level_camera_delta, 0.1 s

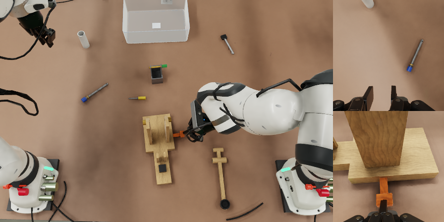R 74 1120 417, -62 78 -3, -7 -1 100, 0. L -458 822 667, 1 100 0, 91 -1 -42, 30. Camera 1154, -1 91 42, 100 1 0

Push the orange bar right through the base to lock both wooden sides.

R488511495498499499500 L500500500500500500499
